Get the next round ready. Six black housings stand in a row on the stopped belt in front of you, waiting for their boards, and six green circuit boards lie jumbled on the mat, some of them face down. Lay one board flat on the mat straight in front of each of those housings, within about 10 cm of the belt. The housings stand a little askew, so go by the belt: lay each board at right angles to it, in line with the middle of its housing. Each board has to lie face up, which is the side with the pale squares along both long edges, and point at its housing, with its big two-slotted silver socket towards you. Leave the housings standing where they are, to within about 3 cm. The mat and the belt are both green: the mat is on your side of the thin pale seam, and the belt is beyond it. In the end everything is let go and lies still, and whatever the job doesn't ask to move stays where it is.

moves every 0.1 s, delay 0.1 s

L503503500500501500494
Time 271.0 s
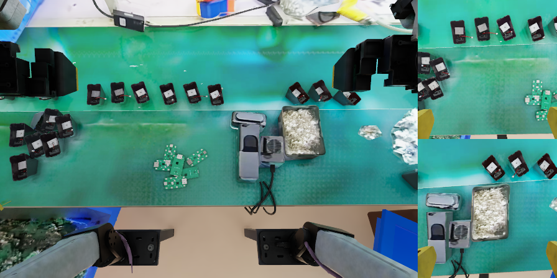C567 R568564307499588547600502498094 L432563305500587550600501498095

L505505499499502500494
L518518497497508500489
L531528496497514501489
L548543494495522501489
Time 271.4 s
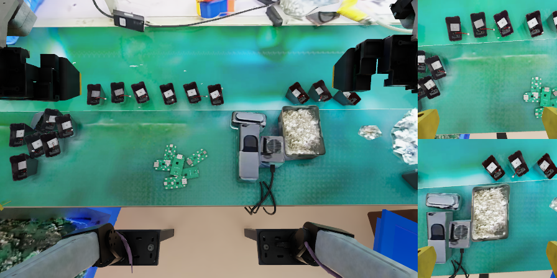C567 R568564307499588547600502498094 L435567304503589546600500494083

L555549494496526502489
L559553496497528503489
L560554499498529503489
L561554501499529503489
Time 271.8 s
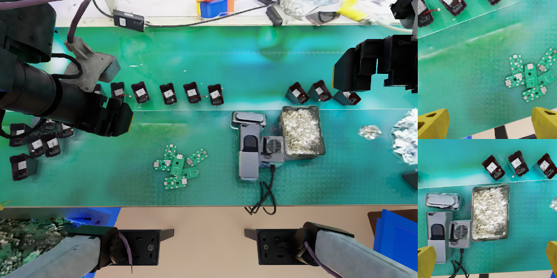C567 R568564307499588547600502498094 L457589299515594530592498461064

L562554503499529503492
L563557503498529504500
L563559503498529504500
L557554504499526503500
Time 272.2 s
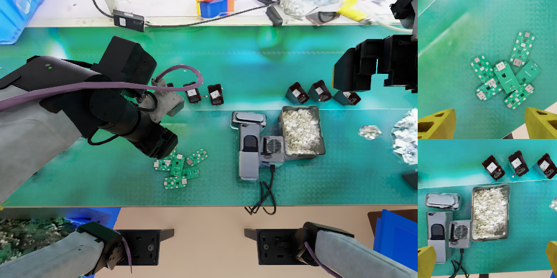C567 R568564307499588547600502498094 L477609296519597516574497432057

L551549504500523502500
L536538506502516501500
L524531506503511500500
L511524505503506499500
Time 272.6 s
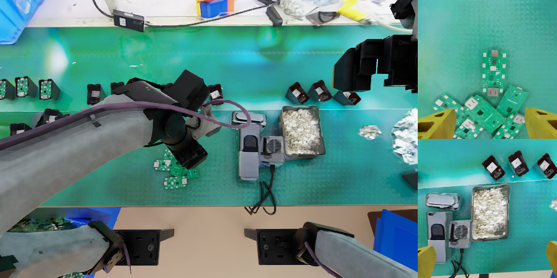C567 R568564307499588547600502498094 L489622295519598510559497419057

L505521505502503499500
L502519503
L502518503
L501513502
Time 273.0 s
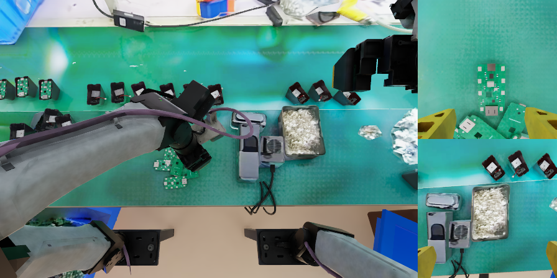C567 R568564307499588547600502498094 L491628296520597511556498418057

L501509501
L500505500
L500504500
L499504498
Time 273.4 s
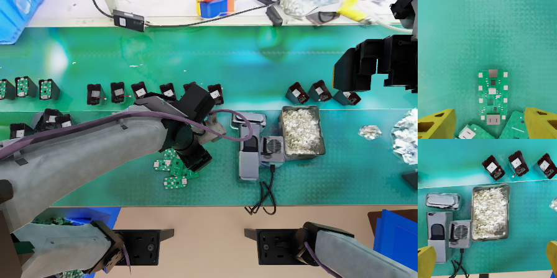C567 R568564307499588547600502498094 L492630297520597512556498417057

L499504498
L498504498
L498504498
L498504497
L498504497
L498504498
L498504497
L498504498
L498504498
L498504498
L498504497
L498504498
L498504498
L498503498
L499503498
L498503498
L499503498
L499503498
L499503498
L498503498
L499503498
L499502498
L499502499
L499502499
L499504498
L499507497
L499510497
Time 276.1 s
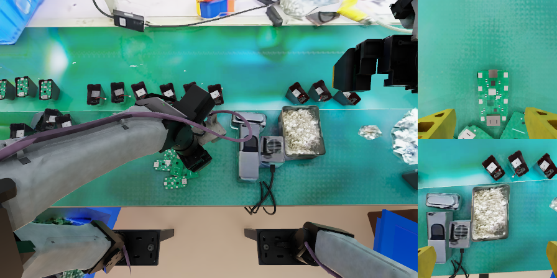C567 R568564307499588547600502498094 L492631297520597512556498417057

L499511497
L500510499
L500510499
L500510500
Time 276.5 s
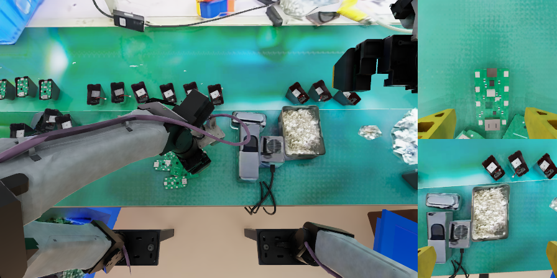C567 R568564307499588547600502498094 L491634296520597511556498417057

L500510499
L501508499
L501508500
L501509501
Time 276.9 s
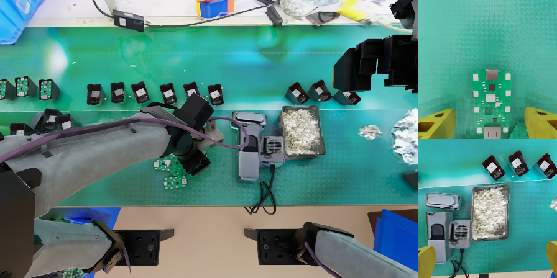C567 R568564307499588547600502498094 L491637296520597511556498417057

L500507500
L500507500
L500507499
L499510498
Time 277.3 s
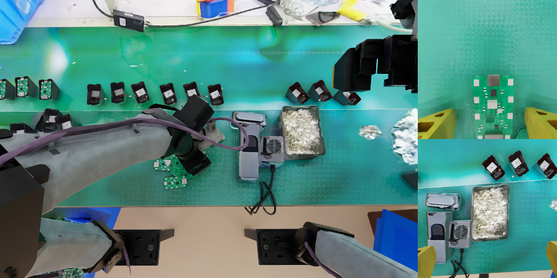C567 R568564307499588547600502498094 L491638296521597512556498417057

L498512497
L500500500500500500500
hold
hold
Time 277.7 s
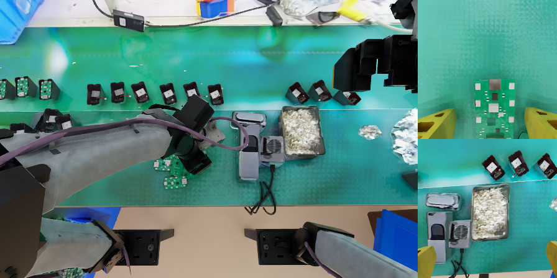C567 R568564307499588547600502498094 L492638297521597513556499417057

hold
L500501500500500500494
L500501500500500500494
L500501500500500500489
L500502500500500500489
L500502500500500500489
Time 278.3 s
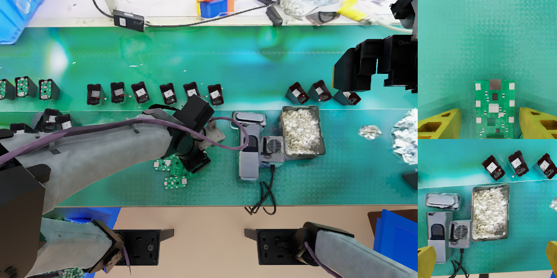C567 R568564307499588547600502498094 L492638297521597513556499417042

L500503500500500500489
L500503499500500501489
L499503499500500501490
L498503499499500501494
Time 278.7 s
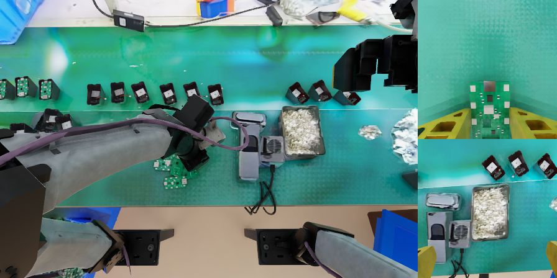C567 R568564307499588547600502498094 L492638297522597513556499417030

L498504499499500501495
L498503499499500501495
L499503499499500501505
L499503499
L499503499
L499503499
L499503499
L499503499
L499498499
L499492499
L498480499
L498467499
L490458505501496500500
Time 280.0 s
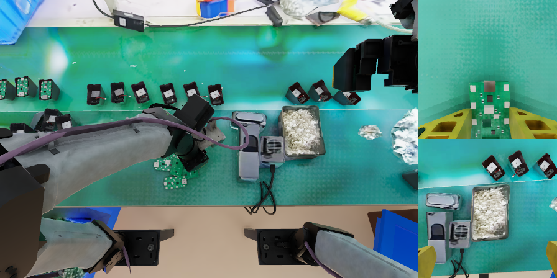C567 R568564307499588547600502498094 L492637296520597511556498417030

L481453509502492499500
L456464517502482499500
L437477523500474500500
L422488527499468501500
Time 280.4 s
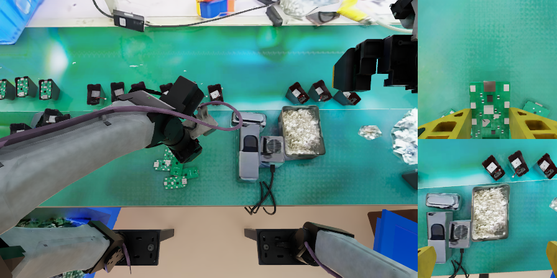C567 R568564307499588547600502498094 L481626302519597516568498427030

L418494526499466501500
L417495526499465500500
L417496527500465500500
L420496529500465500500
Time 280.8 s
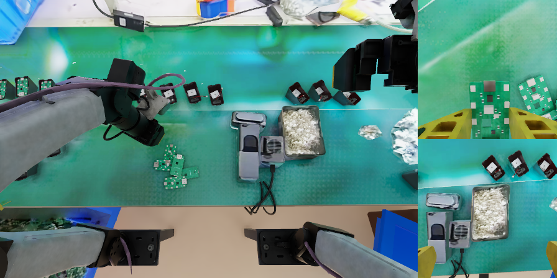C567 R568564307499588547600502498094 L457627310512597519589498454030

L423496533500466500500
L436497531501471500500
L447500527502476500500
L469506518502484500500
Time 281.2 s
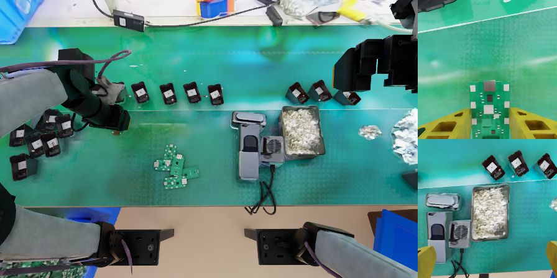C567 R568564307499588547600502498094 L430629320504598520600498491030

L483510515502490500500
L493511513503495500500
L495512514504497501500
L496509512504497501500
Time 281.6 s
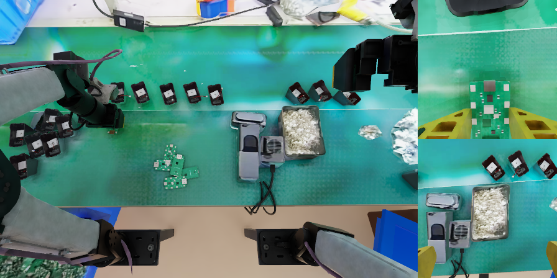C567 R568564307499588547600502498094 L427634322503598519600497497030

L497508509503497500500
L498504505502497500500
L498501503
L498499502
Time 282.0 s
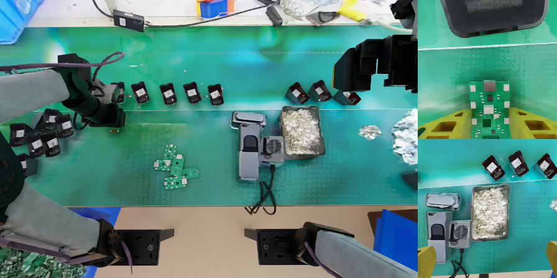C567 R568564307499588547600502498094 L426636324503598521600498497030

L498499501
hold
hold
hold
hold
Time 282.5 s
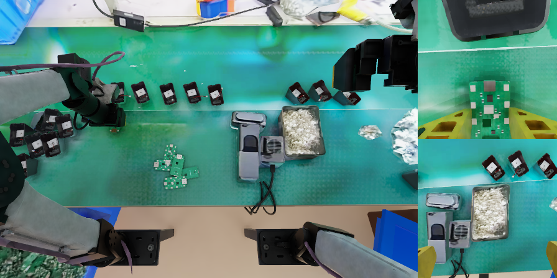C567 R568564307499588547600502498094 L426637325503598522600498498030

L499498500
L499498500
L499498500
L499498500
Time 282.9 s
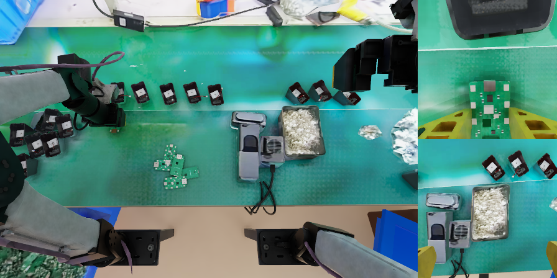C567 R568564307499588547600502498094 L426637325502598522600498499030

L499498500
L499498501
L500498501
L500498501
L500498501
L500498501
L500498501
L500498501
L500498501
L500498501
L500498501
L500498501
L500498501
L500499501
L500501501
L501504501
L501507501
L501507500500500500521
L502507499499501500521
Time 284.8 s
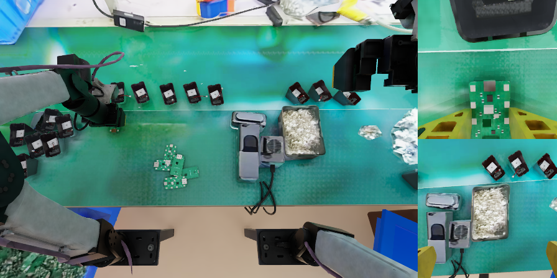C567 R568564307499588547600502498094 L426637325502597523600498500037

L501506499499501500513
L502505499
L502494498
L502484498
L504472495
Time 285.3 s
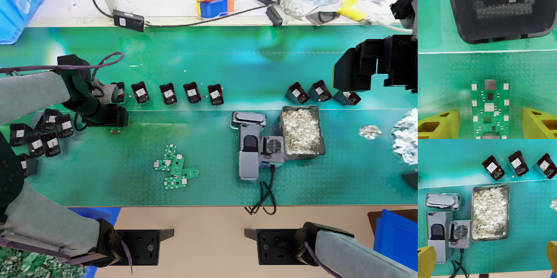C567 R568564307499588547600502498094 L426637325502597523600498500050

L506460496499500499500
L520461483498500498500
L533469469495499497500
L551484447490498495536
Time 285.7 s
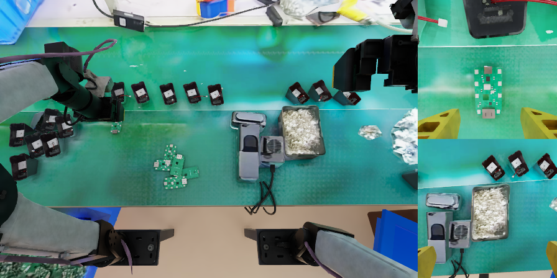C567 R568564307499588547600502498094 L428626324502597525600498500050

L562497433486497495536
L565503425484495496519
L564503425485493498500
L561501427487491500500
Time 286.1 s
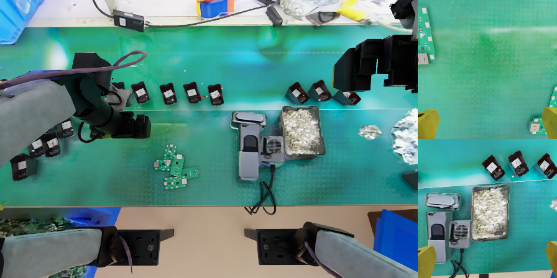C567 R568564307499588547600502498094 L448623306507598516600494498086

L559501428487489502500
L552502434488488504500
L544504439489487506500
L526510455491487506500
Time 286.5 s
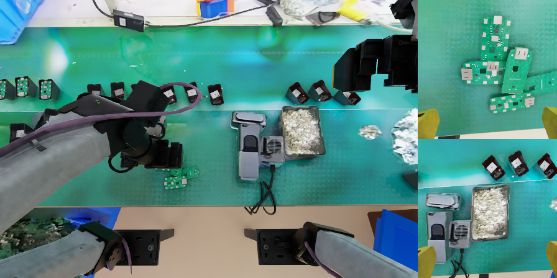C567 R568564307499588547600502498094 L471622286507599508600493499086

L512515469494487506500
L500519484495489505500
L497521491497493504500
L497522496498496503500
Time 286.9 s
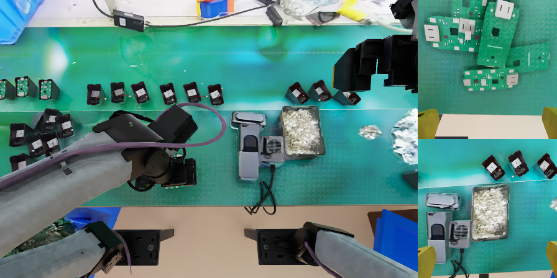C567 R568564307499588547600502498094 L476625277504600503600496508086

L498522497498498503500
L498516498499499503500
L499511498
L498507498
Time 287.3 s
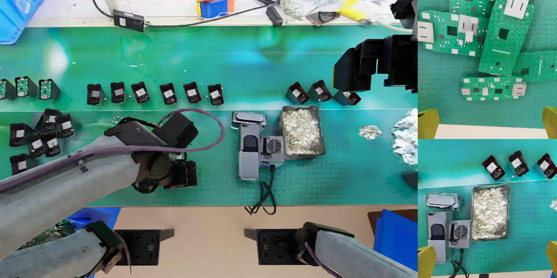C567 R568564307499588547600502498094 L476630276503600502599497511086

L497505497498501503500
L496505496498501503500
L496505495497501503500
L496505495497501504500
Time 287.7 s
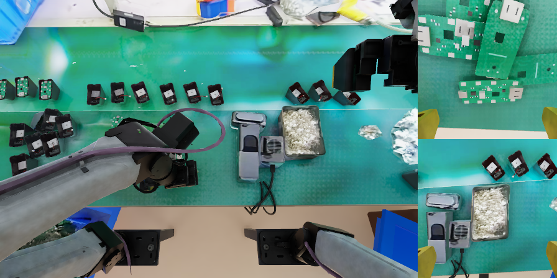C567 R568564307499588547600502498094 L477631277504600504599496511086

L496505495497501504500
L495505495497501504500
L496505495497501503500
L496505495498501503500
L496505495498501503500
L496505495497501503500
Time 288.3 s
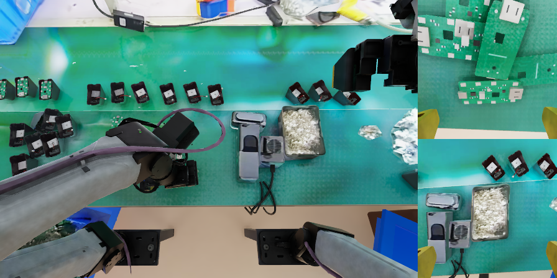C567 R568564307499588547600502498094 L477631277504600503599496511086

L495504495497501504500
L495504495497501504500
L496504495497501503500
L496504495498501503500
L496504495497501503500
L496504494497501504500
L495504495497501504500
L495504495497501503500
L495504495497501503500
L496504495497501503500
L496504494497502504500
L496504494497502504500
L496504494497501504500
L496504495498501503500
L497508495498501504500
L497512494497501505500
L497520493497501505500
L497525492497501505500
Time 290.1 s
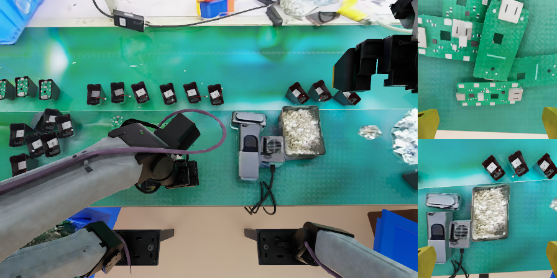C567 R568564307499588547600502498094 L477632277503600503599497511086

L497523493498501505500
L498518496499501504500
L499513498
L497512498
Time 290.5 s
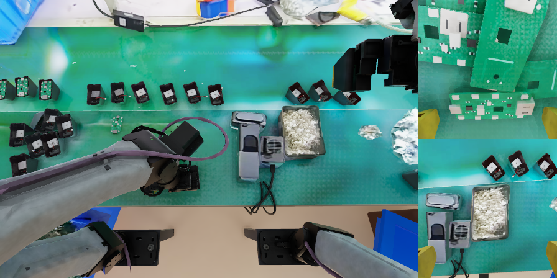C567 R568564307499588547600502498094 L477638276501600503599498510086

L496510496498500503500
L495509496498500503500
L495509495498500503494
L496509495497501503494
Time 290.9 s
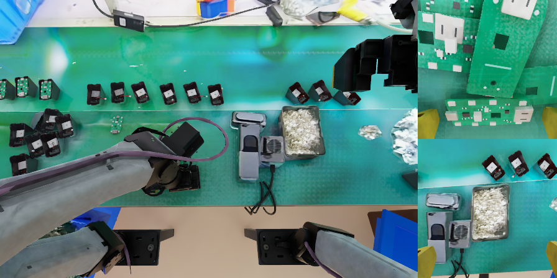C567 R568564307499588547600502498094 L478638276501600503599498511085

L496509495497501503489
L496509495497501503489
L497509494497501503489
L497509494497501503489
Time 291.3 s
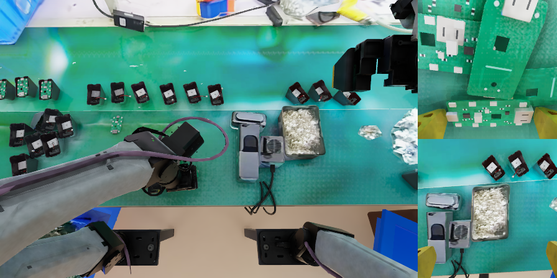C567 R568564307499588547600502498094 L478638277501600504599498511069

L496509493497501503489
L496510493497501503490
L496503493496501503493
L496497493496501503494
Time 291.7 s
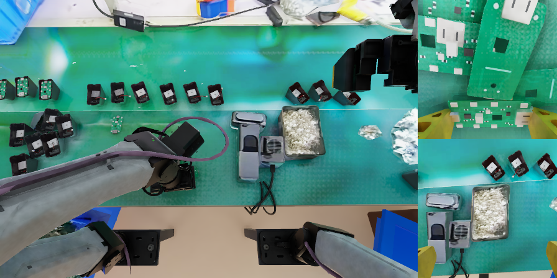C567 R568564307499588547600502498094 L478638277501600504599498511060

L495483493496501503494
L496468495497501502504
L489458501498507502500
L481457504497513502500
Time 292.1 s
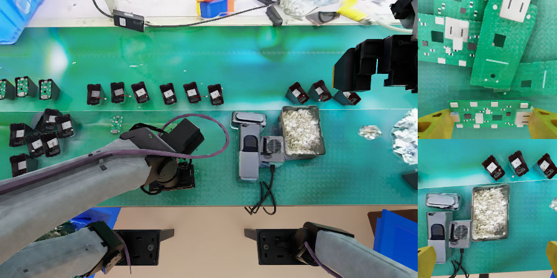C567 R568564307499588547600502498094 L478631278503600506599497510060

L459473511495525504500
L443487517494536505500
L433497523495548504500
L433499529496557502500
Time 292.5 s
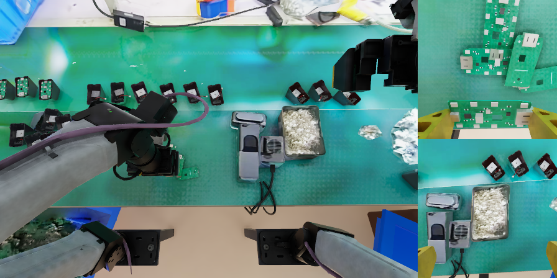C567 R568564307499588547600502498094 L465625285502600505600498496060

L435500534498563501500
L435501539499567501500
L433502541500569501500
L431501545501570501500
